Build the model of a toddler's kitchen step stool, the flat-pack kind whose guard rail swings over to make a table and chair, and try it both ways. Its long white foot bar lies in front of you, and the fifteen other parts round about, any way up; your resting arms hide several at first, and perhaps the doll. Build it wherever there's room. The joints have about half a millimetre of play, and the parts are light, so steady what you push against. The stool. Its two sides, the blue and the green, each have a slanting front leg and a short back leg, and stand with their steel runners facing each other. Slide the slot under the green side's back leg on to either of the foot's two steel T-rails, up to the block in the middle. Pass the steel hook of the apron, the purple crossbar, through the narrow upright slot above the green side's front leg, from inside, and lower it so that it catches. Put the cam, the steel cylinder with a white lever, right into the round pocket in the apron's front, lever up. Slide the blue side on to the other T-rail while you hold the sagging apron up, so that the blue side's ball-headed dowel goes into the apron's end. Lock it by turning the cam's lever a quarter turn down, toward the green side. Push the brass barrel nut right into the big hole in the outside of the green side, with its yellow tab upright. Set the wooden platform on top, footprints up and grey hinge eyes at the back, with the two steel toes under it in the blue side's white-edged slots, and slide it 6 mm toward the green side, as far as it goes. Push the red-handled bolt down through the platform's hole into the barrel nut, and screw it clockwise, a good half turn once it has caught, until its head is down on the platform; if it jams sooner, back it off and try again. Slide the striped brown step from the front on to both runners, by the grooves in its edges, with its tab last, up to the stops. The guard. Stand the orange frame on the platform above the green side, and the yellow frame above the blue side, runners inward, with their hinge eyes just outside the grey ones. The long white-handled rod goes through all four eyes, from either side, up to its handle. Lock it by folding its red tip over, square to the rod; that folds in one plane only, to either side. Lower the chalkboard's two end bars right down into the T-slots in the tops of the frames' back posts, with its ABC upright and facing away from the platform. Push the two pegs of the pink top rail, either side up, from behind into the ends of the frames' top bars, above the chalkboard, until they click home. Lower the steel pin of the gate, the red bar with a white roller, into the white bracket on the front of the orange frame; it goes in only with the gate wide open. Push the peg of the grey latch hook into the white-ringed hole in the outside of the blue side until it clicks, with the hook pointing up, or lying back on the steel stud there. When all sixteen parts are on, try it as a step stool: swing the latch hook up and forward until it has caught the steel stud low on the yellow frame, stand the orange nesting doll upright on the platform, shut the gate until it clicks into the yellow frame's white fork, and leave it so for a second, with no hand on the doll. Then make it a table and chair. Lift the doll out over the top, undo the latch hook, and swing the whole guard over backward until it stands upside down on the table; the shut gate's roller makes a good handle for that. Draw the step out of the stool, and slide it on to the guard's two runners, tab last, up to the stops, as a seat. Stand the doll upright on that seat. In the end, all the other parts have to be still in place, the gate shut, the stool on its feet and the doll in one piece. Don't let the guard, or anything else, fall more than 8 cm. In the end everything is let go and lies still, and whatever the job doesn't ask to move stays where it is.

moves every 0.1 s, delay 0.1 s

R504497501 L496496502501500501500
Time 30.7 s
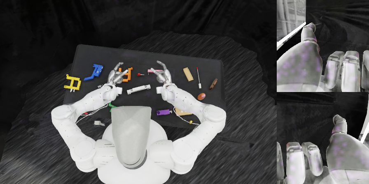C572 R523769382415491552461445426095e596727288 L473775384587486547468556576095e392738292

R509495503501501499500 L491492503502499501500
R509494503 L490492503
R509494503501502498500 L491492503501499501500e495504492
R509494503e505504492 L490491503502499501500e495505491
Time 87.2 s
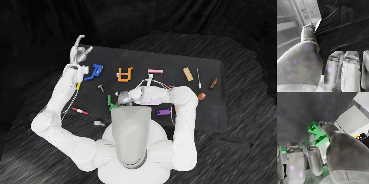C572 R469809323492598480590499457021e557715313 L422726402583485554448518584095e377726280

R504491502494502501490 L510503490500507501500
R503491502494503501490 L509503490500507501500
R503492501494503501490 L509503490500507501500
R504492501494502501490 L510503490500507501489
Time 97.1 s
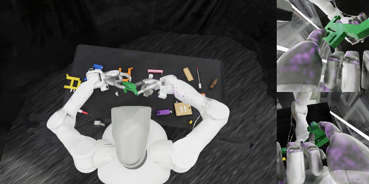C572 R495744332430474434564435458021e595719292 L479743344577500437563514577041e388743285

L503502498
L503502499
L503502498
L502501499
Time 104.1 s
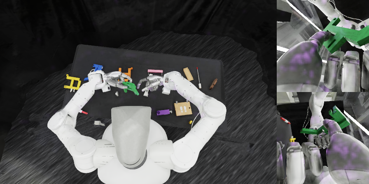C572 R502760341425497434551433446044e592719295 L481743342577500436563514577018e389744284

R499513504505501495500
R500508502503501497500
R500509503504500497500
R501512504506500496500
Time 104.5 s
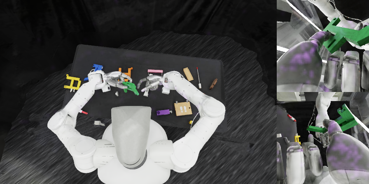C572 R501765343425506434546433442044e591719296 L481743342577500436563514577018e389744284

R500513505506500496500
R500514505505500495500e496496504 Le502505499
R500512504505500495500e497496504 Le503505499
R501511505506500496500
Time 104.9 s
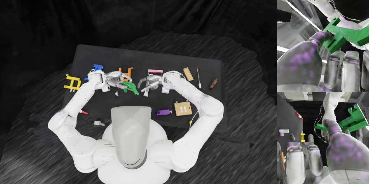C572 R502771344426516435542435437044e590719297 L481743342577500437563514577018e389745284

R502512506507500496500
R502513506507500495500
R501513505507500495500
R501510504505500496500
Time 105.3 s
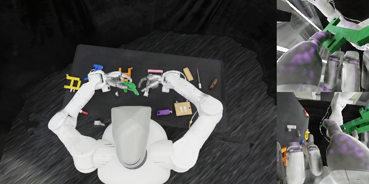C572 R502776347427528437537438430044e589719298 L481743342577500437563514577018e389745284

R502509505505499496500
R502511507507499495500
R502512507508499496500
R502512506507499496500
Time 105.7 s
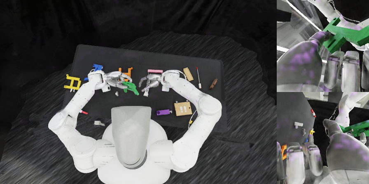C572 R503780349430538439534443425044e588719299 L481743342577500437563514577018e389745284

R501508504505500497500
R502508505505499496500 L501504501501499501490
R504511507507498495500 L502508502502499502490
R503511508508498495500 L503509502502498502490
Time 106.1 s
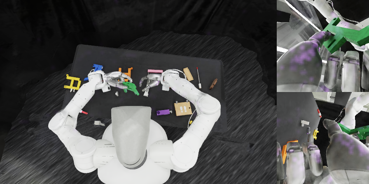C572 R504785351434547442531447421044e587719299 L482744342578502437562514577018e389746284

R503510507508499496500 L503508502502498502490
R502507505507499497500 L503510502502498503490
R502506504505498497500 L503512503502498503490
R502505505504498497500 L504514503502498504490
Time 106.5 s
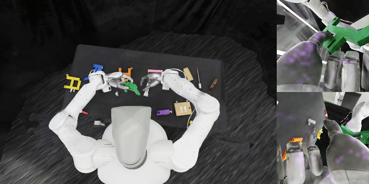C572 R506788354438557446530454417044e586719300 L483748343579507439559514579018e390746284

R502505505505499498500 L504513503503497504490
R502505504505499498500 L504513503503497504490
R502506504505498497500 L504513503502498503490
R502505504504499498500 L504512503502498503490
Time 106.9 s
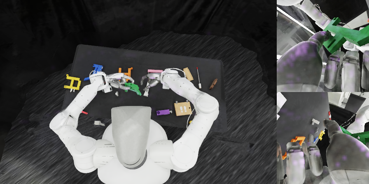C572 R507791356442563449530458414044e585719301 L485754344581514443556514582018e390747284

R502504504504499498500 L504512502503498503490
R502504504504498498500 L504513502503497504490
R501504504505498498500 L504513503503497504490
R502504504505498498500 L503513503502498504490e504507498
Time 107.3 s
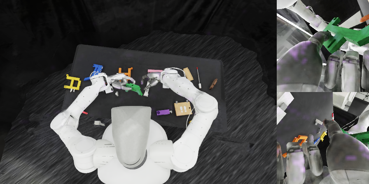C572 R507793357445568451531462413044e584719302 L486759345582521446552513584018e391748284

R502504504504498498500 L504513503502498503490e505507498
R502504505504499498500 L504514502503497503490
R502504504504499498500 L504513502503497504490
R501503503503499498500 L503510502502498503490
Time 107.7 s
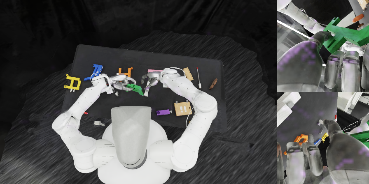C572 R508795359448573454532467411044e583719302 L488765346582527450548512587018e392750283

R501502503504498498500 L503510502502499502490
R502503504505498498500 L504512503502498503490
R502503504504498498500 L504512503503497504490
R502503504504498498500 L504513502503497504490
